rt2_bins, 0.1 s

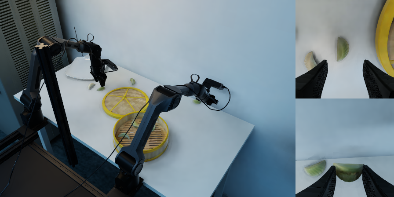R 602 -339 67, 67 -5 -74, -7 -100 1, 39. L 395 237 62, 6 -1 -100, -27 -96 -1, 53. Camera -473 -721 978, 63 45 -63, 58 -81 0

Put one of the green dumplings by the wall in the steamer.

0 122 129 129 128 130 128 169 128 128 128 128 128 128 116
